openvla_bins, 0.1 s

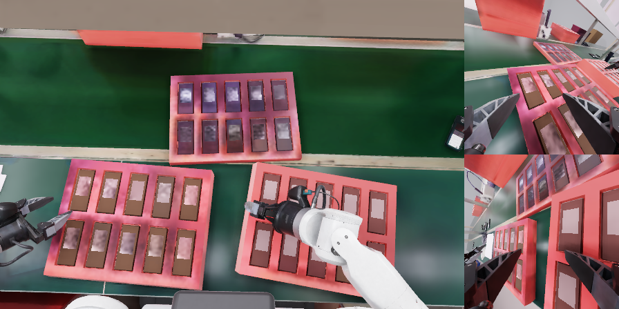R 71 146 947, -58 -11 81, 76 27 59, 80. L -456 141 958, 62 -36 70, 78 38 -49, 80. Camera 1067, 0 -34 -94

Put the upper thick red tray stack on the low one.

114 131 128 125 133 130 255 127 129 127 128 131 128 255
